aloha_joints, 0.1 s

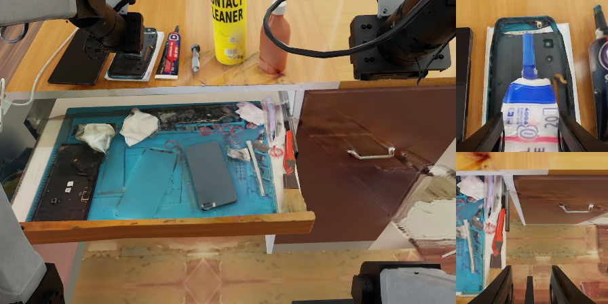R joints -2 65 70 -63 -1 -2, 274 -225 249, 53 0 -85, 0 -100 0, 28. L joints -7 108 83 -24 -1 1, 506 162 149, 65 -5 -76, -11 -99 -3, 39. Camera -92 -30 545, 62 0 -79, -3 -100 -2
[-0.122, 1.893, 1.448, -0.412, -0.022, 0.011, 0.40, -0.031, 1.132, 1.224, -1.108, -0.015, -0.027, 0.29]

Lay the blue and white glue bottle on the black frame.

[-0.122, 1.898, 1.448, -0.410, -0.023, 0.010, 0.00, -0.031, 1.132, 1.224, -1.108, -0.015, -0.027, 0.29]
